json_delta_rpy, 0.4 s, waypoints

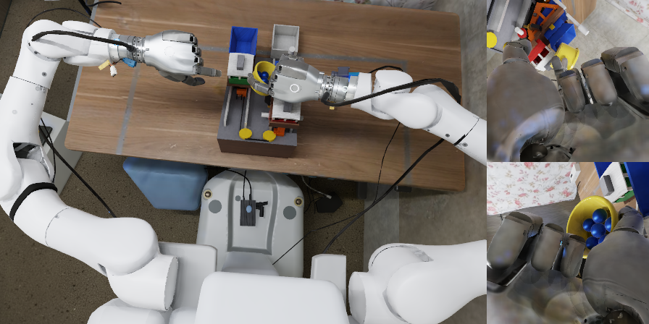R 474 10 342, 70 38 -60, 6 -87 -48, 68, tips -71 -123 238, -69 -207 238, -29 -143 139, -8 -144 134, 11 -149 126. L 455 158 356, 32 -45 -83, 18 -84 52, 36, tips -66 144 221, -65 190 222, -33 153 124, -12 156 120, 8 161 112. Camera 107 43 1037, 20 2 -98, 8 -100 0

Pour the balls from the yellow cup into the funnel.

{"right": {"position": {"x": 3.3, "y": -3.6, "z": -3.4}, "rotation": {"roll": 1.1, "pitch": 1.2, "yaw": -0.4}, "grip": 0.25, "thumb": {"thumb_x": -0.1, "thumb_y": 0.1, "thumb_z": 0.0}, "index": {"index_x": -0.1, "index_y": -0.2, "index_z": 0.0}, "little": {"little_x": 0.0, "little_y": -0.1, "little_z": -0.1}}, "left": {"position": {"x": -0.4, "y": 0.0, "z": 0.5}, "rotation": {"roll": 0.4, "pitch": -0.5, "yaw": -0.2}, "grip": 0.40, "thumb": {"thumb_x": 0.5, "thumb_y": 1.0, "thumb_z": -0.2}, "index": {"index_x": 0.2, "index_y": -0.4, "index_z": -0.1}, "ring": {"ring_x": -0.1, "ring_y": 0.2, "ring_z": -0.2}}}
